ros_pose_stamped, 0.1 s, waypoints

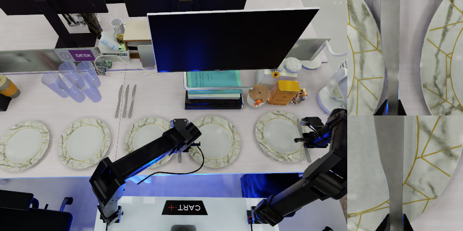R 271 -532 57, -1 0 -100, 0 -100 0, 11. L 275 20 57, 26 -2 -97, 0 -100 1, 11. Camera 7 11 927, 43 4 -90, 0 -100 -4
right_pose: {position: {x: 0.2709, y: -0.5322, z: 0.0570}, orientation: {x: 1.000, y: 0.001, z: -0.005, w: 0.001}}
right_gripper: {position: 0.0109}
left_pose: {position: {x: 0.2753, y: 0.0204, z: 0.0567}, orientation: {x: 0.991, y: -0.001, z: 0.130, w: 0.008}}
left_gripper: {position: 0.0108}

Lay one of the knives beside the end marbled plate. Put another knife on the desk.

right_pose: {position: {x: 0.2712, y: -0.5661, z: 0.0540}, orientation: {x: 1.000, y: 0.003, z: -0.009, w: 0.007}}
right_gripper: {position: 0.0000}
left_pose: {position: {x: 0.2627, y: 0.0132, z: 0.0480}, orientation: {x: 0.992, y: 0.007, z: 0.126, w: -0.005}}
left_gripper: {position: 0.0000}
